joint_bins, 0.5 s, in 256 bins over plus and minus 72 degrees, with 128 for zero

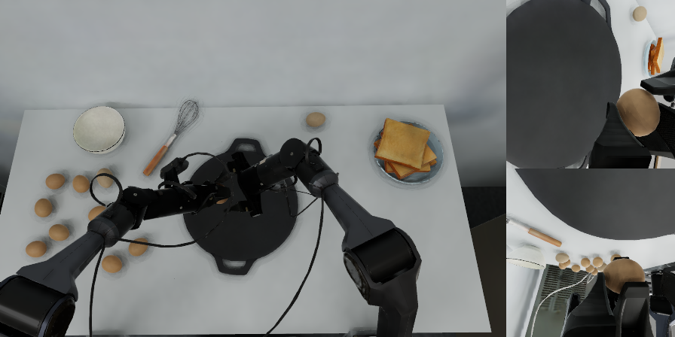R joints 24 117 -86 52 60 68, 339 21 127, -12 72 -68, -95 -29 -13, 64. L joints -20 100 -54 -80 34 32, 341 38 118, 29 -70 -65, 7 -66 75, 41. Camera 67 -48 985, 36 1 -93, -2 -100 -1

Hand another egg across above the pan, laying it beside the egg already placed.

130 130 128 129 125 128 123 128 128 128 128 129 128 92
